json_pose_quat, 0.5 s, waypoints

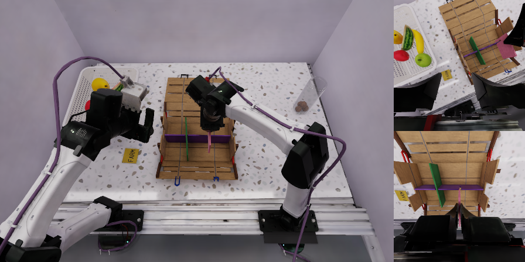R 293 -32 154, 39 2 -92, -1 -100 -3, 4. L 258 200 232, 69 -28 -66, -38 -92 -2, 84. Camera -118 14 850, 50 0 -87, 0 -100 0
{"right": {"position": [0.293, -0.032, 0.154], "rotation": [0.012, -0.980, 0.010, -0.200], "gripper": 0.004}, "left": {"position": [0.258, 0.200, 0.232], "rotation": [0.074, 0.894, -0.182, 0.403], "gripper": 0.084}}

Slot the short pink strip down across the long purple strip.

{"right": {"position": [0.292, -0.033, 0.134], "rotation": [-0.002, -0.977, 0.009, -0.215], "gripper": 0.000}}
